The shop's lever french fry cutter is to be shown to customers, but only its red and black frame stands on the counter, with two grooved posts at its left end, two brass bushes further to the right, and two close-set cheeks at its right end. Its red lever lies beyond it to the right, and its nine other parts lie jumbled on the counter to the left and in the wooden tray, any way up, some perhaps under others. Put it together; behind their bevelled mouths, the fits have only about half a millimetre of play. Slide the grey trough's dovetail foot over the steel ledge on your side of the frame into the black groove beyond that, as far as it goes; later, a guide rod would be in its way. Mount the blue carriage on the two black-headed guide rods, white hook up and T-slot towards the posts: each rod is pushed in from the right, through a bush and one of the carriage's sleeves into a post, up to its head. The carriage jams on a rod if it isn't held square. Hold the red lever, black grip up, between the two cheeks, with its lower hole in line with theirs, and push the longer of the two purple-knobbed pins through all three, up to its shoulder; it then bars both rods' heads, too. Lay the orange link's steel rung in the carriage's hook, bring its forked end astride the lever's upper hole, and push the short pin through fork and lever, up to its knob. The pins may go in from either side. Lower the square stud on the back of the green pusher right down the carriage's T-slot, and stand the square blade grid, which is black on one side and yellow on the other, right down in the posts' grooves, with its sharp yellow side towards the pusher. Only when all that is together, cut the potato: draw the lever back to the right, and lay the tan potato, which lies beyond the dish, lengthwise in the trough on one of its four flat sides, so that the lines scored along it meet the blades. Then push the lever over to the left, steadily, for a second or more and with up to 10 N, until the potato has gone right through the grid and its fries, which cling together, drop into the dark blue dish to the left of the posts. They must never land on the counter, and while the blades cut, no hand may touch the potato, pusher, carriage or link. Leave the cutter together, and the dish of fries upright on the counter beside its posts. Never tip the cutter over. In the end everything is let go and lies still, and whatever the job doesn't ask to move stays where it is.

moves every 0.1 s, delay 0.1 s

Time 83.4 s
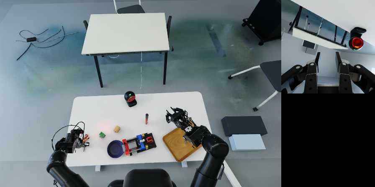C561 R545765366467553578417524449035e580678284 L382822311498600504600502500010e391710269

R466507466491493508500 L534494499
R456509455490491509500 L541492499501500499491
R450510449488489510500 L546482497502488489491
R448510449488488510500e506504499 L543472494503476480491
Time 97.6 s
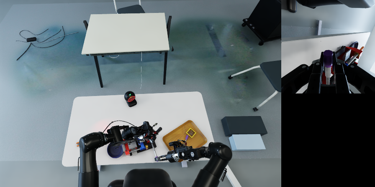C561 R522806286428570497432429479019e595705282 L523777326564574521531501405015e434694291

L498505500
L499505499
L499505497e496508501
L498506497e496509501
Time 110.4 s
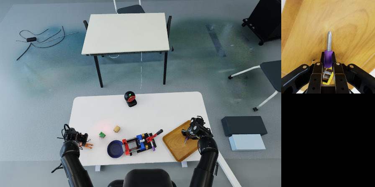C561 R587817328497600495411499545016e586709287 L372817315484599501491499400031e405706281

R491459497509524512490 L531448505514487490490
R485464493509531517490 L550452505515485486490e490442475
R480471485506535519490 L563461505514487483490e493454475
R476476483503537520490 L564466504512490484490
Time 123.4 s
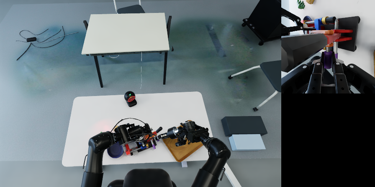C561 R523788319429570490565571527016e592703284 L498796319515599506535500407031e446693291

R501502499 L500500495
R499499498e495495503 L501501495
R496497498e495493503 L503502495
R497498499 L502502495
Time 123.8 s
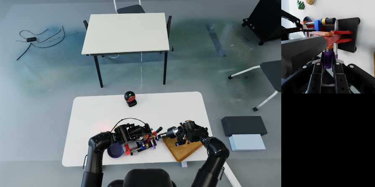C561 R523788319429570490566571527016e591703285 L499795319515599506535500406031e446693291

R498500500 L501501495
R498500500 L501501495
R498500499 L501501495
L501501495
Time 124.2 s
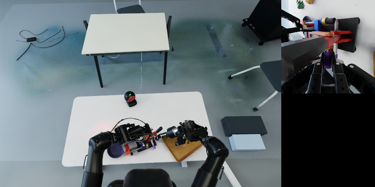C561 R522788319429570489565571527016e590703285 L499796319515599506535500407031e446693291

L501501495
L501501495
L501501495
L501501495
L501501495
L501501495
L501501495
L501501495
L501501495
L501501495
R498500504 L501501495
R497500509499500500500 L501501495
R498500507 L501501495
R499501504 L501501495
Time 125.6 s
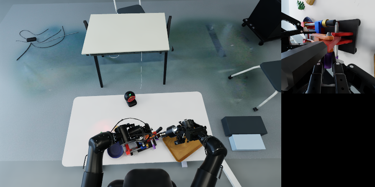C561 R522788321429569488565571526016e589703286 L498796319515599506536500407031e446693291

R499500502 L501501495
R499500502 L501501495
R500500502 L501501495
R500500502 L501501495
R500500502 L501501495
R499500502 L501501495
R499500502 L501501495
R500500502 L501501495
R500500502 L501501495
R500500502 L501501495
R500500502 L501501495
R500500502500500500514 L501500497
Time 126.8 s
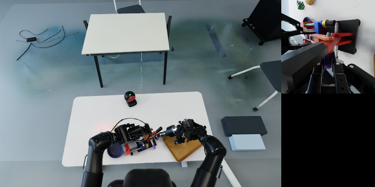C561 R522788321429569488565571526016e589703286 L498796319515599506536500407031e446693291

R500500502500500500514 L501500499500500500500
R508494502500500499510 L500500499500500500514
R517488502 L500500498500500500514
R528476505503502499500 L497490499500500501510
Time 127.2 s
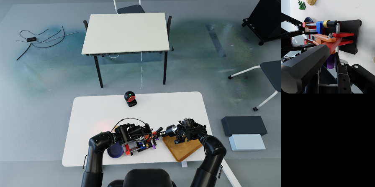C561 R523786321429569488565572526029e590700285 L500795318517598505535499406043e446692291

R535468507506504499500 L493480501
R542464511515510497500 L491466502500495498500
R543463513523515495500 L488457502500491495500
R539466519524518495500 L479462508498478488500
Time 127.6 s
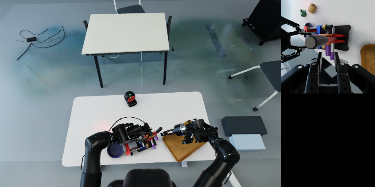C561 R536773325431572509570564532029e600691275 L498784316520598504540495409045e438687289

R534471526523519495500 L471471511496466483500
R532480535521521495500 L460484513495458484500e438490485
R531484542520522495500 L456491511494456485500e442495481
R534491550517523495500 L452498512494456488500
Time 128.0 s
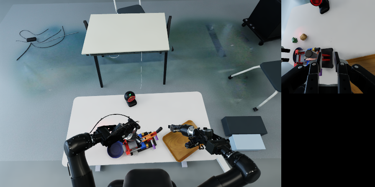C561 R549764340445566551583549527029e608687263 L488775319540590515578475443045e419682284

R535497554515525496500 L451503511494455489500
R535505554511524497500 L451507510494454492507
R532509549508523498500e492524523 L450510508494454494507
R524509532505518498500e496523514 L452511507494455495507
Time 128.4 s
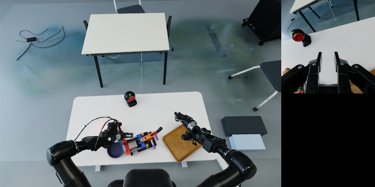C561 R561761361467555576590543508029e607689266 L473775324539586534592460496049e405683277

R516512513501512499500 L452513506494456496500
R509509503499506499500 L455513507493457497500
R503503502 L456514506492457498500
R502502500e504509497 L456516507492456498505e504505505
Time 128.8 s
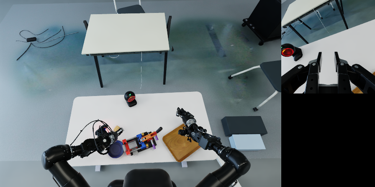C561 R565764367479553582591542496029e606695270 L453779328515587546566456561053e400686274

R502502500e505510495 L457517506492457498505e507505508
R506506497 L459516508492458498500
R505506497 L461517508491457497500
R502499501 L462521506489457495500
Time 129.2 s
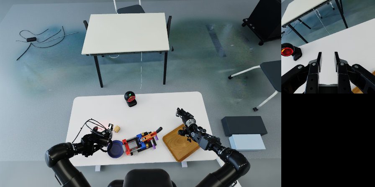C561 R566764367479554582591542496029e607697269 L438785330494592539520463591058e402689277

R501499501 L463517511491457495500
Re504509496 L466518512491458492500
R502502499e504509495 L468521511490459491500
R503504498 L472528506489461489500e513522512
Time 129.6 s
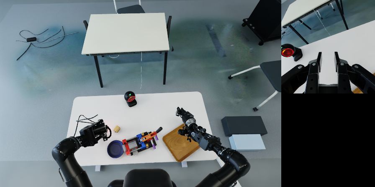C561 R566763368479553582591542496029e608698269 L424793333487598518457479588058e408690282

L478530505490465489500
R499497502 L486528502492474491500
R499497501 L491525499493482493500
L496515498496491496500
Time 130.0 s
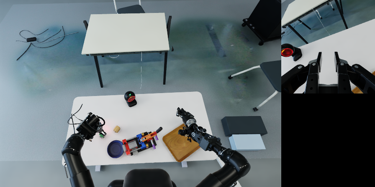C561 R566764368479553582591542495029e608699268 L417804334500600500419500559058e413700286

Re502506497 L497507499
Re502506498 L499502499
R501502499 L498501499
L498501499
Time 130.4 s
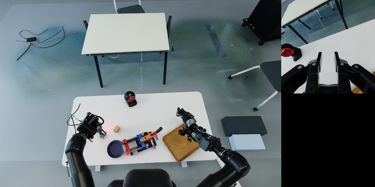C561 R566764367479554582591542495029e608700268 L417805334500600499418501557058e414703287

R499498501 L498501499
R499498501
hold
hold
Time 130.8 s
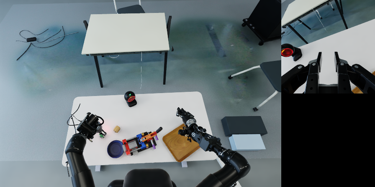C561 R566764367479554582591542496029e609700268 L417806334500600499418501557058e414703287

hold
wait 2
L499509500500501500500
L499518499499502500500
L501524497
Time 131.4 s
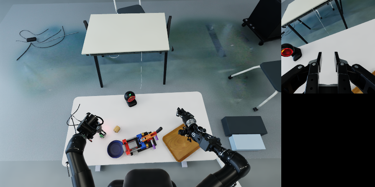C561 R566764367479554582591542496029e609700268 L416809334500600499418501558058e415705287

L502524498
L502520498
L502516498e511510503
L502508499e509503503
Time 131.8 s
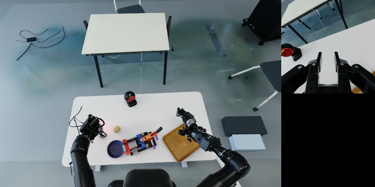C561 R566764367479554582591542496029e609700268 L416817333501600498418502558058e417711288

L501502500
L502499501501500500460
L502499501501500500460
L502499502500500499460
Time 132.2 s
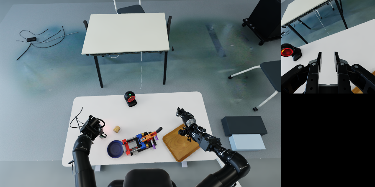C561 R566764367479554582591542496029e609700268 L416817333500600498419501558040e419712289

L503499502500500499461
L501501500500500500461
L501501499500500500461
hold
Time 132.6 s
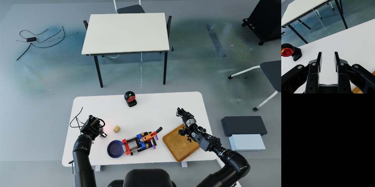C561 R566764367479554582591542496029e609700268 L416817333500600498419501558040e419712289

hold
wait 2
L500488501
L500477500
L501465502504509504490
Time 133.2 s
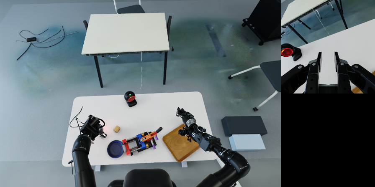C561 R566764367479554582591542496029e609700268 L417813333501600498419502558040e418706288

L503459502507518508490
L511459500510530511490
L517463498512538512490e512445492
L525470494512542511490e517452491
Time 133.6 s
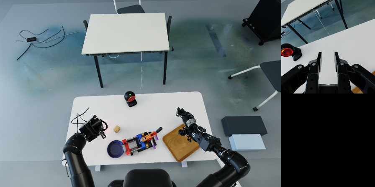C561 R566764367479554582591542496029e609700268 L420800332488598513448483584040e417690286

L528472494512543511490
L534477491510544508490
L534480489509544507490
L534483488508544505490
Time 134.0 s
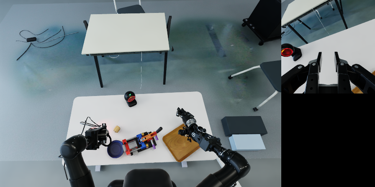C561 R566764367479554582591542496029e609700268 L430791330489594533502467594040e422677283

L535485488508544504490
L535486488507544503490
L536488487505544503490
L535489488504544503490
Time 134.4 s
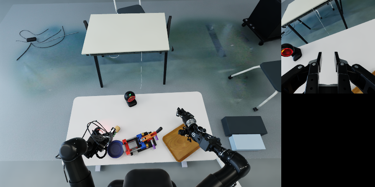C561 R566764367479554582591542496029e609700268 L445786326510589544560459569040e425670280

L535490488504544503490e505493496
L534491489503544504490e508495497
L534492490502544505490
L533494490502544507490
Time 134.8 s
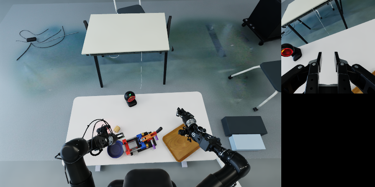C561 R566764367479554582591542496029e609700268 L460782321532589533591461516040e429667279

L533496490502544509490
L533498491502544511490
L533500492503544513490
L530505492503542515490e528509505
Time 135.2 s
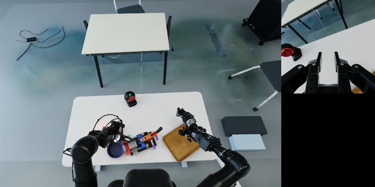C561 R566764367479554582591542496029e609700268 L475781317533594510583476450040e441668280

L529508492503541517490e527513506
L524515494502536517490
L520520494502533518490
L513522494501525515490
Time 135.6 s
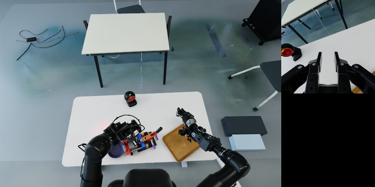C561 R566764367479554582591542496029e609700268 L483784315514599502554494416040e452672282

L509521496501518512490e505527513
L503513497500508506490
L503506497
hold
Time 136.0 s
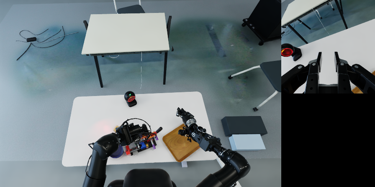C561 R566764367479554582591542496029e609700268 L487790314501600501535501406040e457680285

hold
hold
hold
L500503499
L500505499
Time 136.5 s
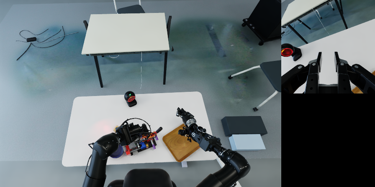C561 R566764367479554582591542496029e609700268 L487791314501600501535500406040e456681285

L502506500e490510507
L503506501e489512508
L502507500
L500507500
